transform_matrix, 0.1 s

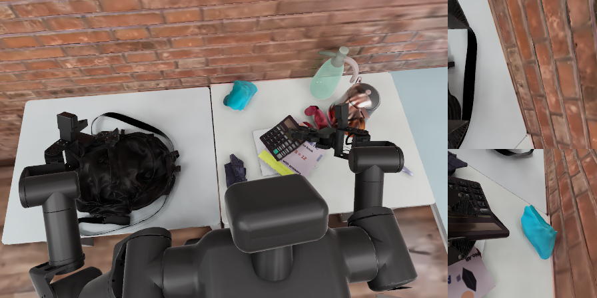R 434 -224 130, 53 62 -58, 42 -79 -45, 26. L 481 447 211, 76 -29 -58, -37 -93 -2, 108. Camera 22 79 1102, 35 -3 -94, -9 -100 0
right matrix: 0.736 0.424 0.528 0.434 0.008 -0.785 0.619 -0.224 0.677 -0.451 -0.581 0.130; gripper: 0.026
left matrix: 0.535 -0.369 0.760 0.481 -0.227 -0.929 -0.292 0.447 0.814 -0.016 -0.581 0.211; gripper: 0.108

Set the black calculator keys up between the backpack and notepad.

right matrix: 0.729 0.401 0.554 0.443 -0.023 -0.796 0.605 -0.189 0.684 -0.454 -0.571 0.132; gripper: 0.000
